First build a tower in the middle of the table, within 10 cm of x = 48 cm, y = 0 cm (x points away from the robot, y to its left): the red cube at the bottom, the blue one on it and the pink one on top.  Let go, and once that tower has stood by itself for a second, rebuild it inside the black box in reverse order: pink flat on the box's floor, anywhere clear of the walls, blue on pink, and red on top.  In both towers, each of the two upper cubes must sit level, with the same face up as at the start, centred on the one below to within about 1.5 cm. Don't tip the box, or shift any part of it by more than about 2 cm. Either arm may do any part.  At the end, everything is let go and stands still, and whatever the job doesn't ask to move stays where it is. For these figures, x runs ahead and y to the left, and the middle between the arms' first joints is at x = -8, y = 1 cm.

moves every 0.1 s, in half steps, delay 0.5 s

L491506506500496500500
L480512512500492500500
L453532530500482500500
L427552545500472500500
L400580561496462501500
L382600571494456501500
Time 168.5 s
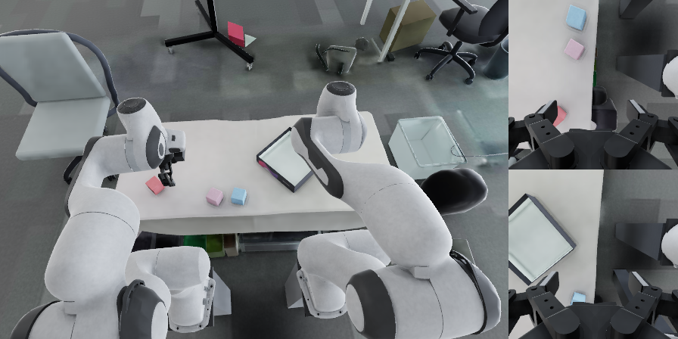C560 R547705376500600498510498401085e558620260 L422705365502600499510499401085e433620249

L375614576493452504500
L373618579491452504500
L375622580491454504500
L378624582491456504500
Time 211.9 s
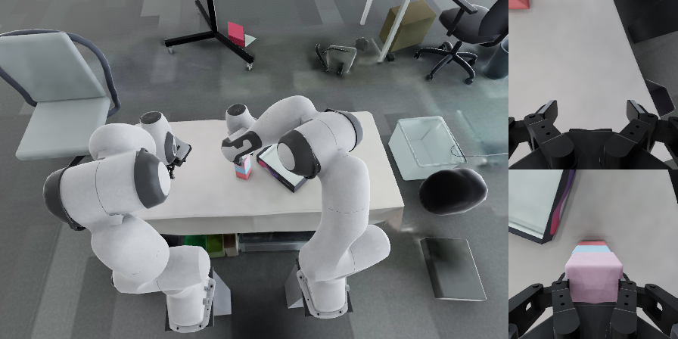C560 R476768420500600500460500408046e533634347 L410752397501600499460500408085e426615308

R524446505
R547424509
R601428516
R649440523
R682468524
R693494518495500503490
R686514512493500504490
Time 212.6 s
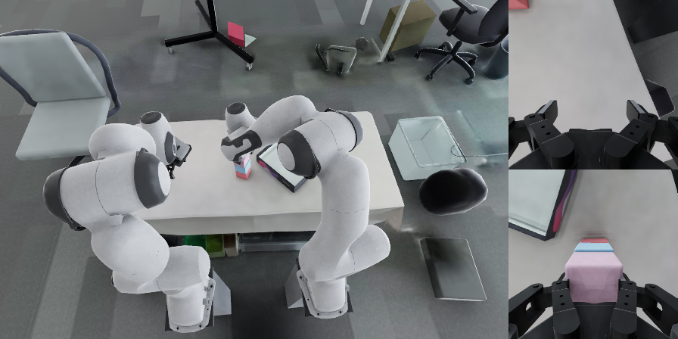C560 R476766422500600501460501408046e535633346 L410752397501600499460500408085e426615308

R672526512495498505490
R653536510497498507490
R639546513498498509490
R608556511498498509490
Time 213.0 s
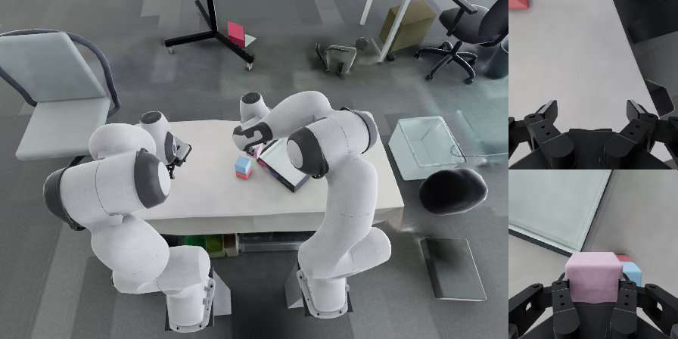C560 R499761431503600502460503409046e541630345 L410752397501600499460500408085e426615308

R584564510498498509490
R546556503498498509490
R518546500497498507490
R502524500497498507490
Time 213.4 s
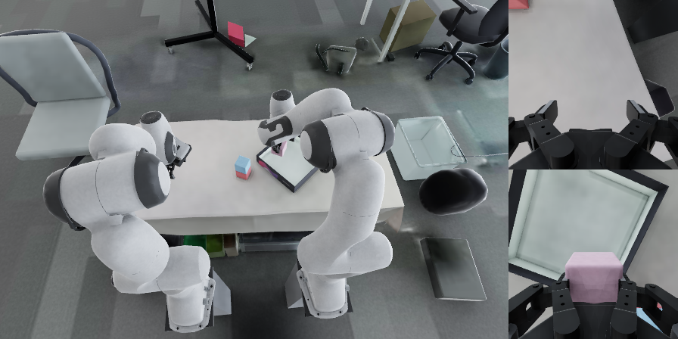C560 R529767436504600501460503409046e550631348 L410752397501600499460500408085e426615308

R496506503497498507490
R496496503499498506490
R496492501499498506490
R498492498499498506490
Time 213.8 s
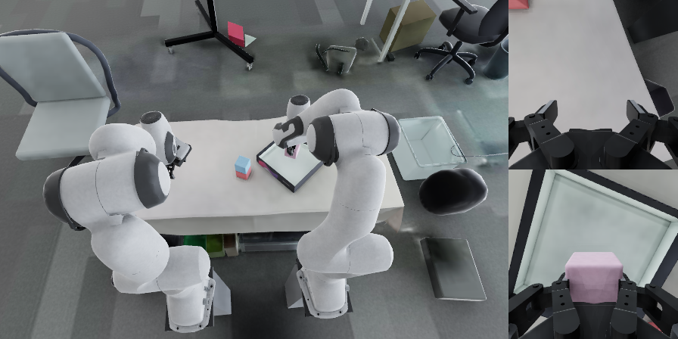C560 R538776436503600501459502409046e553634351 L410752397501600499460500408085e426615308

R497494496499498506490
R497494496
R499494496
R500494498
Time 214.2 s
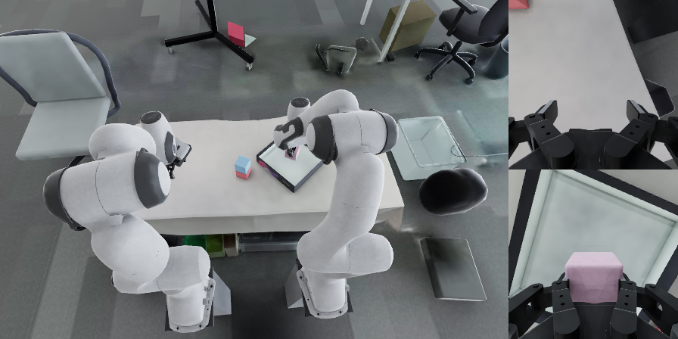C560 R538777437502600501459501409046e553636353 L410752397501600499460500408085e426615308

R500494498
R499494496
R497494496
R499494496
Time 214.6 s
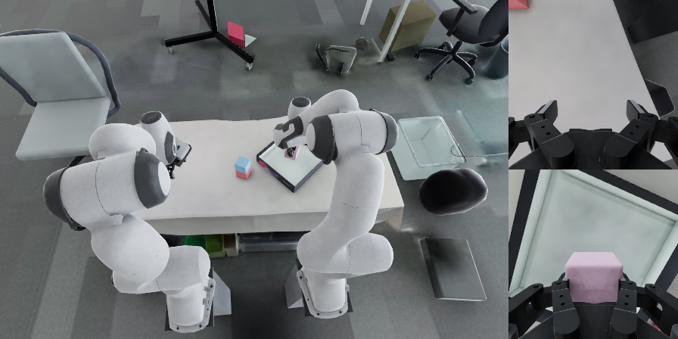C560 R538777437501600500460500408046e553636353 L410752397501600499460500408085e426615308

R499496496
R501496496
R501496496
R501496496
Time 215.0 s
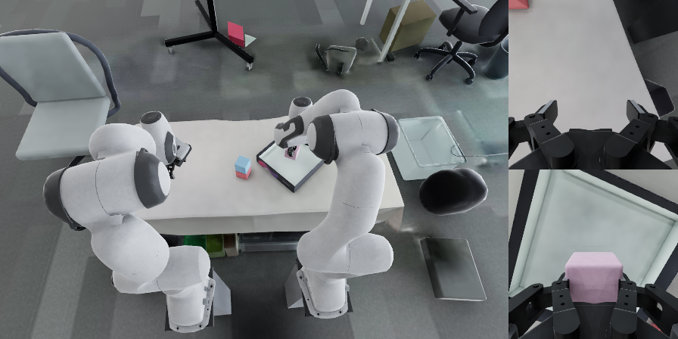C560 R538777437500600500460500408046e554636353 L410752397501600499460500408085e426615308

R501498496
R501500494
R501500494
R501500496
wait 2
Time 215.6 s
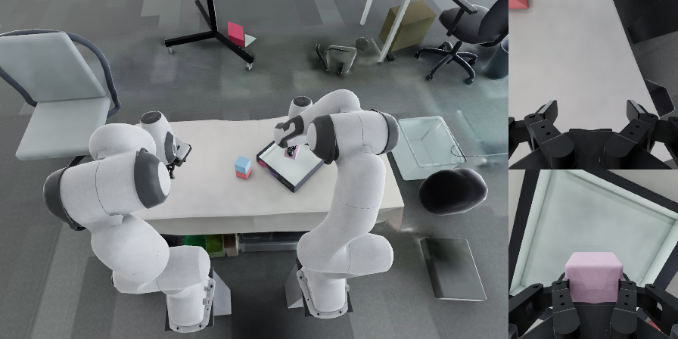C560 R537777437500600501460500408046e554635353 L410752397501600499460500408085e426615308

hold
hold
R500512502
R501524504
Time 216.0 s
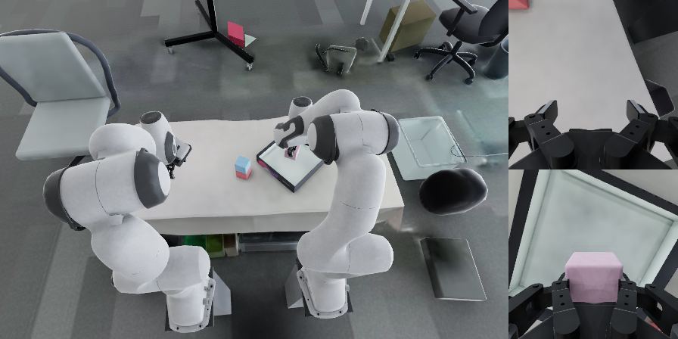C560 R538777437500600500460500408046e554635353 L410752397501600499460500408085e426615308

R501552504
R499578506
R500598508
R500608512
R501600514
R500586520
R499566525
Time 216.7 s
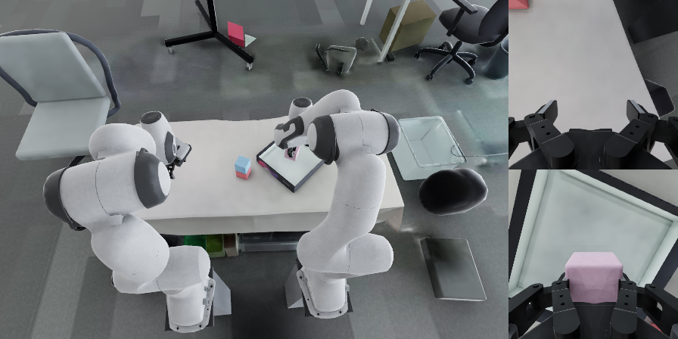C560 R537780435499600500460500408046e554637355 L410752397501600499460500408085e426615308

R497550527501498496490
R497536527501496494490
R499528527501496494490
R501524524501496494490
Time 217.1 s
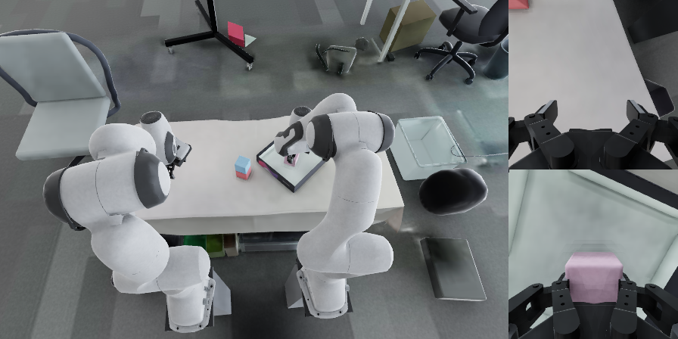C560 R538790434498600499459498409046e554641358 L410752397501600499460500408085e426615308

R500524520501498494490
R502526518501498494490
R502526518
R501524516501498496539
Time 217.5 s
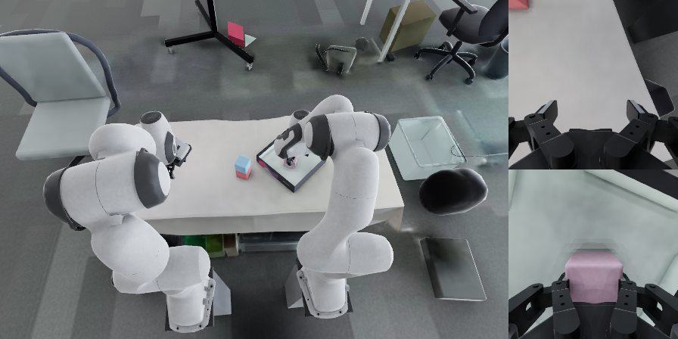C560 R537793434498600499459498409046e554644361 L410752397501600499460500408085e426615308

R500520512501498496539
R502512508500500498539
R501504504500502500530
R502496502500502500518
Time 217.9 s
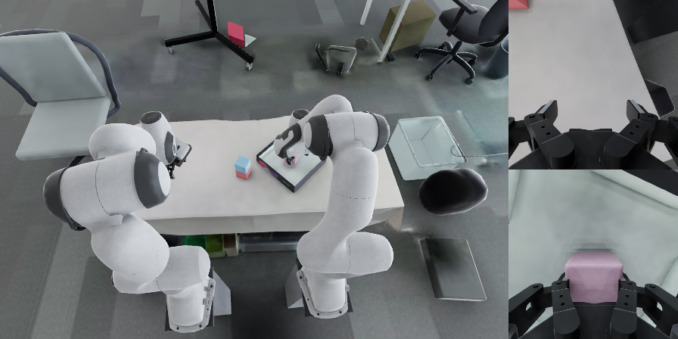C560 R537794436499600500460499408046e553646362 L410752397501600499460500408085e426615308

R502492498500502500506
R501492496
R501492496
R501492496
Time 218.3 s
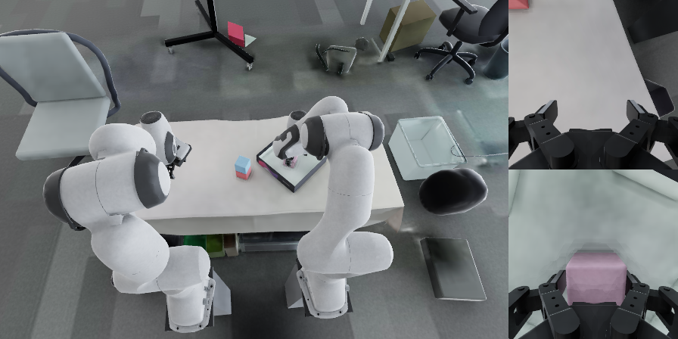C560 R537797437500600500461500408079e552648363 L410752397501600499460500408085e426615308

R501492496
R501492496
R501492496
R501492496
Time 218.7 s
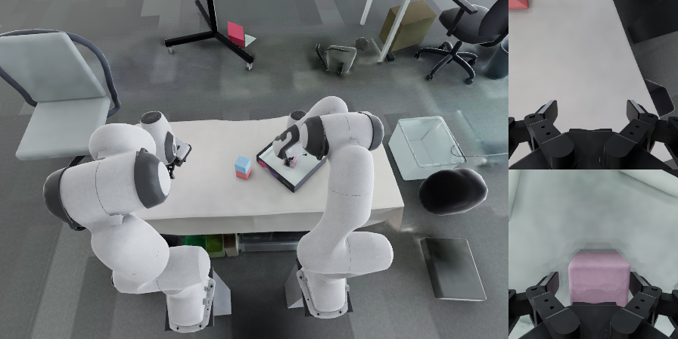C560 R537797438500600500460500408085e552648363 L410752397501600499460500408085e426615308

R501478494
R501462494
R494420491
R487384486
R448358474
R411346461
R367366445
R338392435
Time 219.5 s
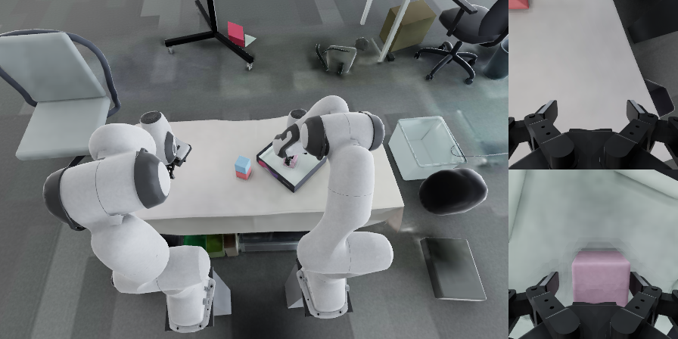C560 R538792439501600500460500408085e552644360 L410752397501600499460500408085e426615308

R318428428
R310454428
R315478433497500505500
R320492438497502505500
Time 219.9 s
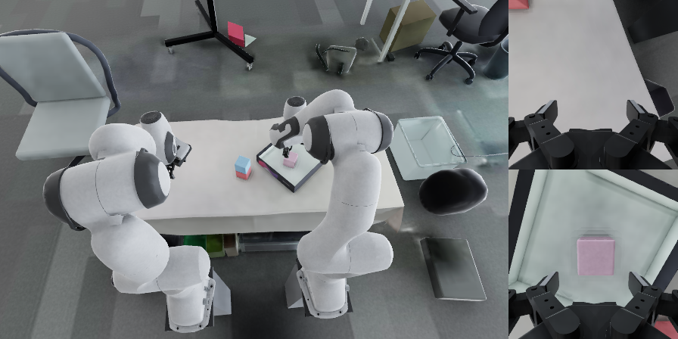C560 R526770437502600501460501408085e549634351 L410752397501600499460500408085e426615308

R345504452497502505500
R367512466497502505500
R405522482497502505500
R436534495495502505500
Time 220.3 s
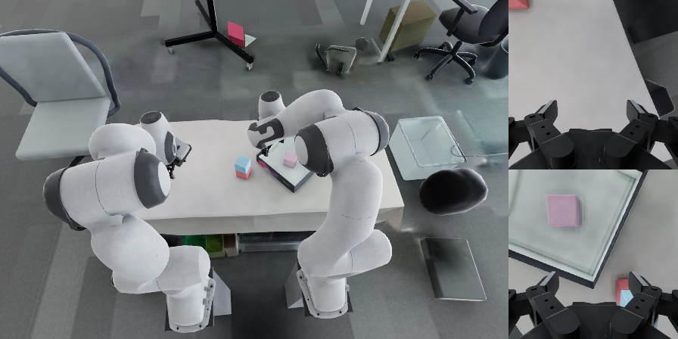C560 R502761428502600501461502408085e542629343 L410752397501600499460500408085e426615308

R462536504495500503500
R475534509495500503500
R480528510
R480522510
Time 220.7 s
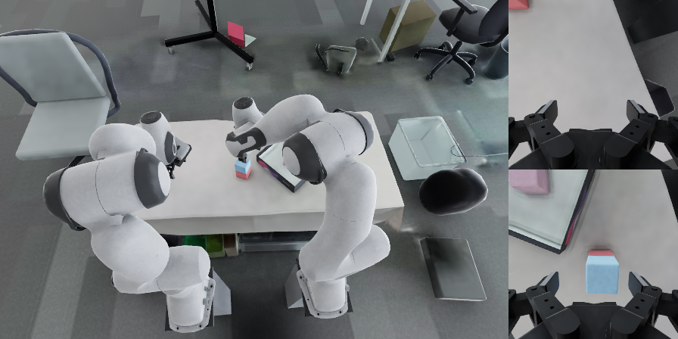C560 R480760420502600502461502408085e535629341 L410752397501600499460500408085e426615308

R481518508
R481518508
R483518506
R484514503
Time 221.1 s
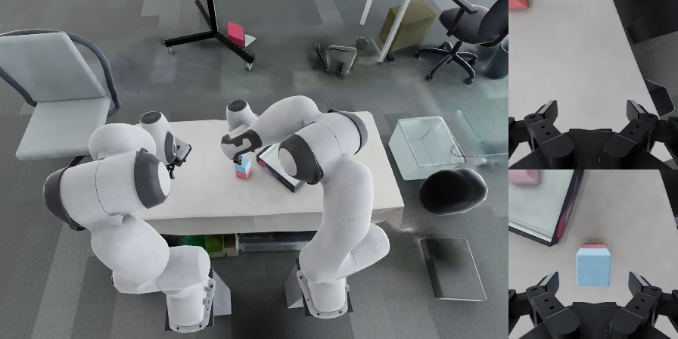C560 R479762420502600501460502408085e534630342 L410752397501600499460500408085e426615308

R487508498
R491502498
R495496497
R499494496
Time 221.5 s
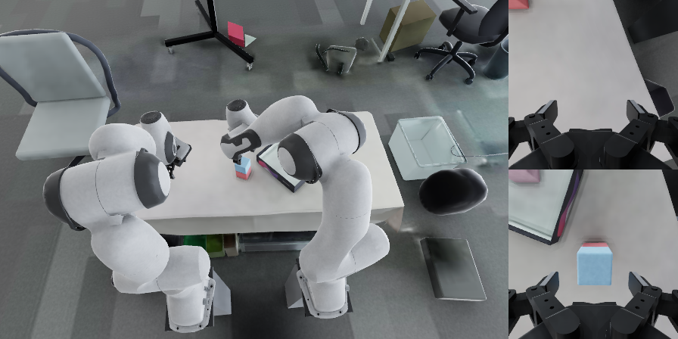C560 R478764421501600500460501408085e533631344 L410752397501600499460500408085e426615308

R504494497
R504494497
R505494497
R505494497
